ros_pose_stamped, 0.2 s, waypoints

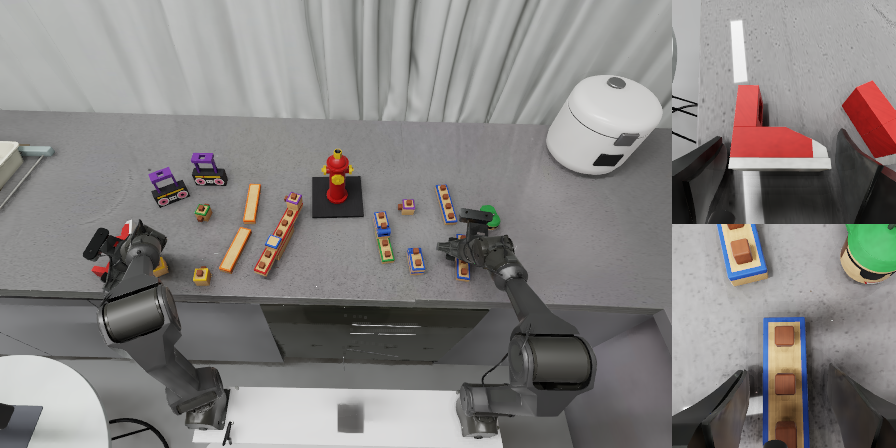R 349 -303 20, 50 -6 -86, -13 -99 0, 58. L 280 553 14, 11 66 -74, 98 -20 -3, 83. Camera -145 11 870, 55 1 -83, 3 -100 0
right_pose: {position: {x: 0.3486, y: -0.3026, z: 0.0203}, orientation: {x: 0.963, y: -0.061, z: 0.261, w: 0.017}}
right_gripper: {position: 0.0580}
left_pose: {position: {x: 0.2803, y: 0.5529, z: 0.0140}, orientation: {x: -0.727, y: -0.586, z: -0.268, w: 0.238}}
left_gripper: {position: 0.0833}

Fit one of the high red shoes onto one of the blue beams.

right_pose: {position: {x: 0.3486, y: -0.3009, z: 0.0163}, orientation: {x: 0.964, y: -0.060, z: 0.257, w: 0.017}}
right_gripper: {position: 0.0578}
left_pose: {position: {x: 0.2796, y: 0.5503, z: 0.0163}, orientation: {x: -0.729, y: -0.582, z: -0.270, w: 0.239}}
left_gripper: {position: 0.0837}
